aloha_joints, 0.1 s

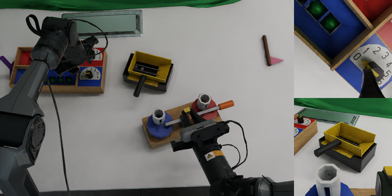R joints 75 82 -23 77 -61 -37, 233 -76 161, 91 28 -31, 29 -96 0, 15. L joints -9 113 -94 2 66 -56, 424 218 114, 16 1 -99, 68 -73 10, 36. Camera -13 15 858, 39 2 -92, -4 -100 -4
[-0.163, 1.964, -1.636, 0.035, 1.152, -0.975, 0.36, 1.316, 1.432, -0.408, 1.345, -1.058, -0.643, 0.15]

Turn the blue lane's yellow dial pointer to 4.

[-0.174, 1.971, -1.574, 0.017, 1.099, -1.063, 0.36, 1.316, 1.432, -0.408, 1.345, -1.058, -0.643, 0.00]
